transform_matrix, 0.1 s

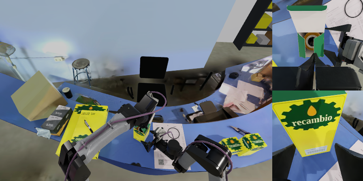R 302 12 47, 65 76 -10, 76 -65 -2, 86. L 308 38 201, 49 -27 -83, -48 -88 0, 0. Camera -63 73 885, 66 2 -75, 4 -100 1
right matrix: 0.078 0.759 0.646 0.302 0.062 -0.651 0.757 0.012 0.995 -0.019 -0.097 0.047; gripper: 0.086
left matrix: 0.723 -0.483 0.494 0.308 -0.400 -0.875 -0.271 0.038 0.563 -0.002 -0.826 0.201; gripper: 0.000

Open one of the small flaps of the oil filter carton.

right matrix: 0.075 0.776 0.626 0.304 0.071 -0.630 0.773 0.014 0.995 -0.013 -0.102 0.044; gripper: 0.087
left matrix: 0.721 -0.484 0.496 0.309 -0.399 -0.875 -0.273 0.038 0.567 -0.001 -0.824 0.204
